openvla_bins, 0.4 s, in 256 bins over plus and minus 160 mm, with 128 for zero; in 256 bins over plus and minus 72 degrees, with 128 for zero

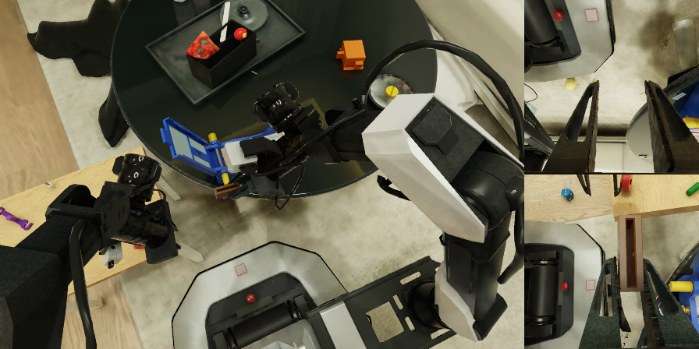R -53 30 593, -75 53 39, -36 -83 43, 14. L -168 126 632, 25 34 91, -29 -87 40, 35. Camera 742, 0 -34 -94

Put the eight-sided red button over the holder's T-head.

111 61 167 131 108 139 0 88 135 148 126 85 163 91
